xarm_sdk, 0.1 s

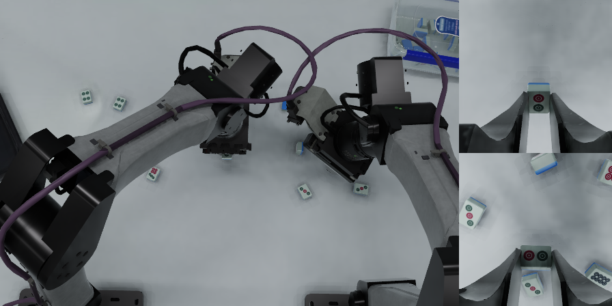R 247 -182 52, 19 36 -91, 86 -51 -2, 23. L 272 0 44, 26 -4 -96, -4 -100 3, 16. Camera -10 -15 860, 32 1 -95, 2 -100 -1
right.set_servo_cartesian([246.8, -181.6, 51.5, -178.8, -23.9, 58.7])
right.set_gripper_position(220)
left.set_servo_cartesian([271.8, -0.3, 44.3, 178.0, -15.4, -1.9])
left.set_gripper_position(154)

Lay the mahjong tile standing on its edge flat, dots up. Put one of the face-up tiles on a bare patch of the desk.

right.set_servo_cartesian([266.9, -172.9, 73.3, -184.8, -42.7, 65.3])
right.set_gripper_position(156)
left.set_servo_cartesian([278.0, -5.0, 36.9, 177.9, -16.5, 0.3])
left.set_gripper_position(87)
